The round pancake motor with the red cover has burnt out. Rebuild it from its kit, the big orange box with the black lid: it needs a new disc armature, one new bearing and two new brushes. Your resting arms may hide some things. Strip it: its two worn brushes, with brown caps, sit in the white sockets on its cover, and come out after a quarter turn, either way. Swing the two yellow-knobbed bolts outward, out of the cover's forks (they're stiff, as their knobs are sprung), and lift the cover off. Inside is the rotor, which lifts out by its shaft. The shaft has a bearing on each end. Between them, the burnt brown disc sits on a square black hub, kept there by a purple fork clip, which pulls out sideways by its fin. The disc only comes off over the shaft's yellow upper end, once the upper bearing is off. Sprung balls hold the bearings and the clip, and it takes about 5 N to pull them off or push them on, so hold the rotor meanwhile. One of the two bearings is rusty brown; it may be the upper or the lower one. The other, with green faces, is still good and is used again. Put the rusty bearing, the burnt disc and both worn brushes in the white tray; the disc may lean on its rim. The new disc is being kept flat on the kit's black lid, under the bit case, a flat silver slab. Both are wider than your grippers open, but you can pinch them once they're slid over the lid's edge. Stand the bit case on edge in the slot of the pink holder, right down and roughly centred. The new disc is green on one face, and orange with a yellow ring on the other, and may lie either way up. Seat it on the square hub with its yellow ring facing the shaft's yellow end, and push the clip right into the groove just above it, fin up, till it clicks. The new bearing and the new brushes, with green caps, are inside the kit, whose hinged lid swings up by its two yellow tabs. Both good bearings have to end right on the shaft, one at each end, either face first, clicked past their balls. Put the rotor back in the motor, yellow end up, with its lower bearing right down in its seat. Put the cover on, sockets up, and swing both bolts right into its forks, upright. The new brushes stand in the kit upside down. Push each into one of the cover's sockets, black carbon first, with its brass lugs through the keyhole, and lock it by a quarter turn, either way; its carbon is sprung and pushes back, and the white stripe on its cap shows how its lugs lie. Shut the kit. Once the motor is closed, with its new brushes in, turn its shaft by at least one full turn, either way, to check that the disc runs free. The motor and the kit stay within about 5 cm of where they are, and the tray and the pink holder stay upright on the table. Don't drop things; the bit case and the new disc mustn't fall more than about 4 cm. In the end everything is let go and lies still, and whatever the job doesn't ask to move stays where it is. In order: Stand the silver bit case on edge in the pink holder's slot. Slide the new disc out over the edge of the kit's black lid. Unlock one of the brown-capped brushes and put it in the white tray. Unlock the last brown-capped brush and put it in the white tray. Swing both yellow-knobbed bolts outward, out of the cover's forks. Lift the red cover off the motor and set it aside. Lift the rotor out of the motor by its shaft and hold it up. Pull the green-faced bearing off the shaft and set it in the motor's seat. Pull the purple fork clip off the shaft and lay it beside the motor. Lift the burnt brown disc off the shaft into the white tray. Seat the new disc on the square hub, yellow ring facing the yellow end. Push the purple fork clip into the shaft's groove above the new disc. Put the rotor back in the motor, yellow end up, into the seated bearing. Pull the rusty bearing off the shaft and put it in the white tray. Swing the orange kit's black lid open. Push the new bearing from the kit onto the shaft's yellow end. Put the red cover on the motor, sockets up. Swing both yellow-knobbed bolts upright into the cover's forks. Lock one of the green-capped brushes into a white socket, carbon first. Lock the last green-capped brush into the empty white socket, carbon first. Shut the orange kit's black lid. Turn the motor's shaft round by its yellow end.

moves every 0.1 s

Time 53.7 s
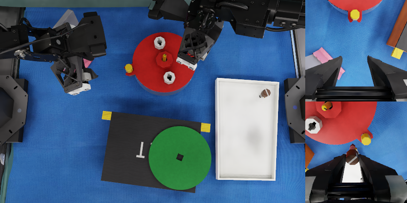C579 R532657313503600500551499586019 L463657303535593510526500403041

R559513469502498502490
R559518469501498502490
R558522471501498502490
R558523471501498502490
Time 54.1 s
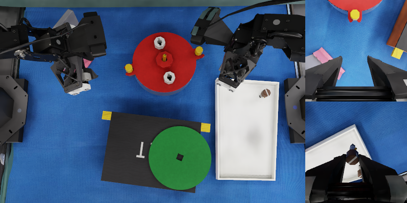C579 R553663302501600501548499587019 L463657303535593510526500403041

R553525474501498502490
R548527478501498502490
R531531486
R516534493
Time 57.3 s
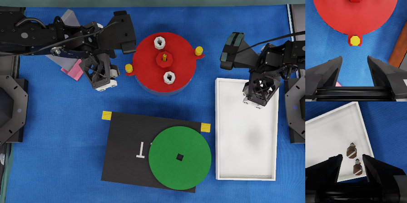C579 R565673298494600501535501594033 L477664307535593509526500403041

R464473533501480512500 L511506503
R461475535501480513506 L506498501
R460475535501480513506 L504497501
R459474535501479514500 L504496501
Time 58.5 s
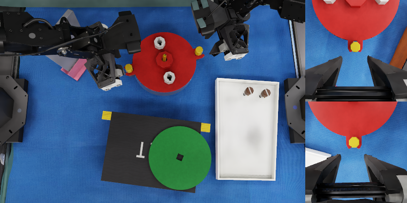C579 R538665323466594491476500597039 L479664308536593510526500404041

R494493501
R494493501
R495493501
R496494501
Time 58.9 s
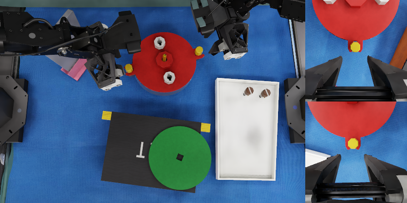C579 R537664323466593491476500597039 L479664308536593510526500404041

R497496500
R498497500
R499498500
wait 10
R498507500 L501507501499500501500
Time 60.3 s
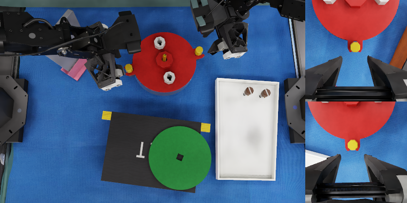C579 R536663323464593492476499597039 L479664307535593510527500404041

R496512499 L504514501
R497513498 L503511502
R498516497 L503510502
R499517497 L503511502
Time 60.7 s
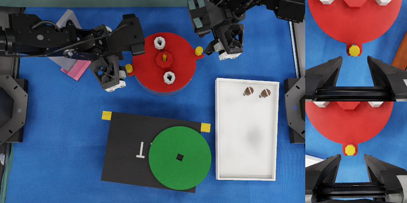C579 R534665324463592493476497597039 L481668308535593509527499404041

R499519496 L502512502
R501515496 L501509502
R502515496 L500508502
R502515496 L501508502
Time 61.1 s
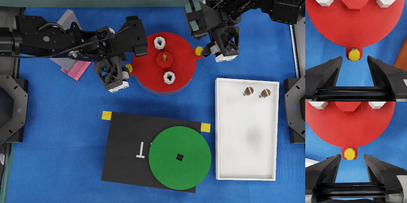C579 R533668324462592493476497597039 L482671308535593509527499404041

R502517496 L502509501
R501517496 L503508502
R502515496 L503505502
R504512496 L501503501
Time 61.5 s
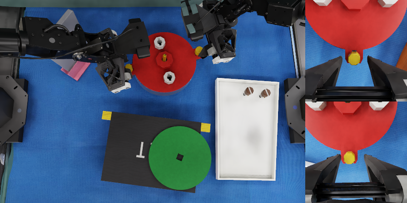C579 R531670323462592493476497597039 L483673308535593509527499404041

R505510496
R505509497
R505509497
R505509497
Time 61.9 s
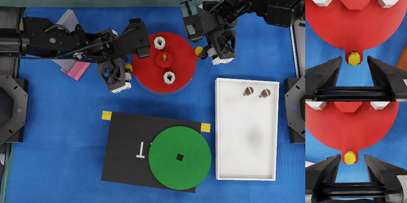C579 R532671323463593493476498597039 L483673308535593509527499404041

R504507497
R503504498
R501502500
hold
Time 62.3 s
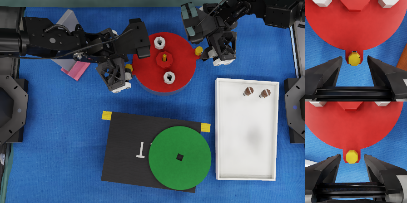C579 R533672323464593492476499597039 L483673308535593509527499404041

hold
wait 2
R500500500500500501475 L499500500500501500472
R500500500500500501475 L500499501500501499472
R500500501500501501485 L500500501500500500485
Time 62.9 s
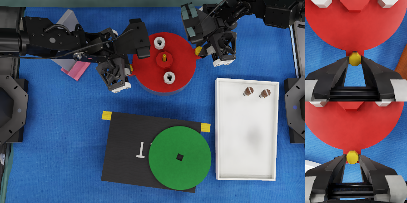C579 R532672322464593491475499597019 L483673308535593509526500403019

R500499501500501500495 L500500500500499500495
R501500501500501500495 L499500500500500500495
R501500501500500500495 L500500500500500500495
R504496502500501501505 L496497499500500499505
R507494503500501501500 L493494499
R510495503 L489495498
R512496504 L486498497
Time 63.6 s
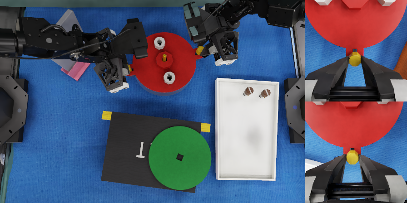C579 R534672323463593492476499597019 L482673308536593509526499403019

R513500504 L486501496
R514502504 L486502497
R514505504 L485505497
R513507505 L486507497
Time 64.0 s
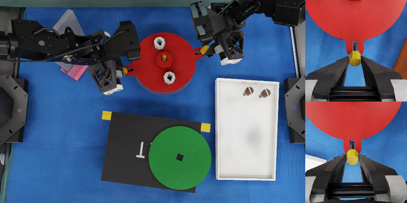C579 R537673323463592492476499597019 L478674307537593509526499403019

R512508504 L487509496
R510508503 L488509497
R509508503 L489509498
R507508502 L489510498
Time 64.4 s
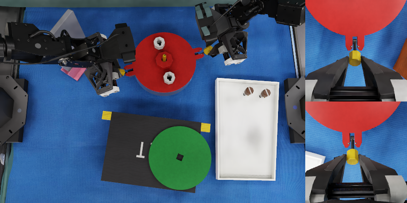C579 R540675324463592492476499597019 L476675307538592509526499403019

R507508502 L490511499
R506509502 L490513498
R505508502 L491513498500500503500
R504506502 L492511499500500503500
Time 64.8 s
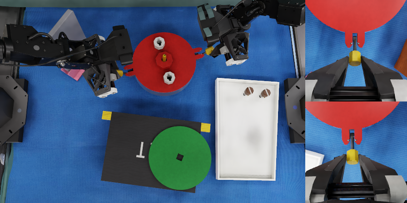C579 R541677324462592492476499597019 L475677306538592510526499403019

R503504501 L494509499500500503500
R502503501 L494509499
R503504501 L494508499
R502503501 L494508499
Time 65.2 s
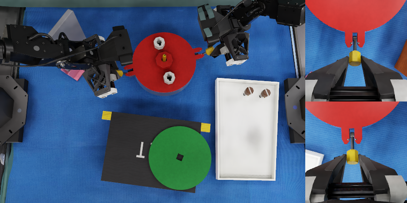C579 R541677324463592492476499597019 L475677306538592510526500403019

R502503501 L494508500
R501502501 L494508499
L495507500
L495507500
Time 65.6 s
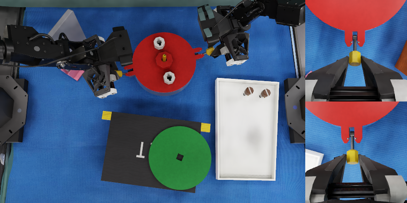C579 R542678325463593492476499597019 L475677306537592510526500403019

L495506500
L496506500
L495506500
L497505500
